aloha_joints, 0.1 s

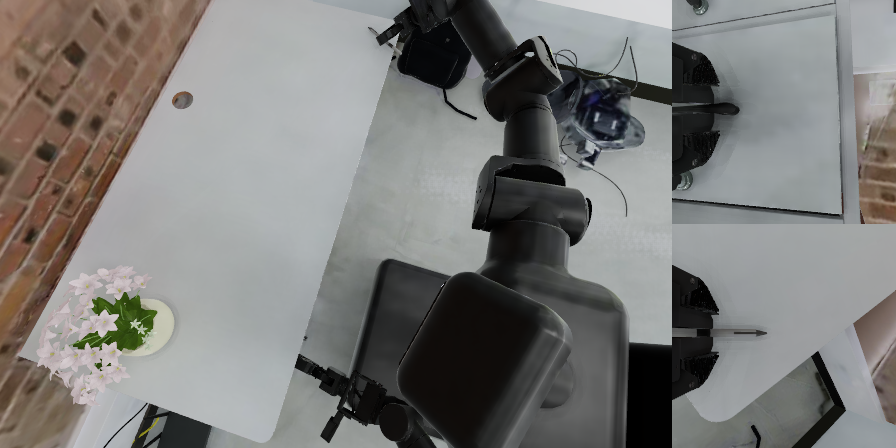R joints 7 -69 -41 -64 -42 67 22, 333 -827 14, 51 -29 -81, -51 -86 -1, 7. L joints 29 23 -32 -100 104 -26 -24, 333 138 -182, 97 -16 -17, 17 -4 99, 9. Camera 237 10 778, 8 -28 -96, -96 -29 0
[0.503, 0.396, -0.555, -1.746, 1.809, -0.449, -0.428, 0.11, 0.126, -1.210, -0.711, -1.113, -0.724, 1.171, 0.389, 0.09]

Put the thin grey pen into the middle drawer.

[0.486, 0.393, -0.550, -1.740, 1.818, -0.436, -0.418, 0.38, 0.125, -1.211, -0.709, -1.111, -0.724, 1.176, 0.385, 0.00]
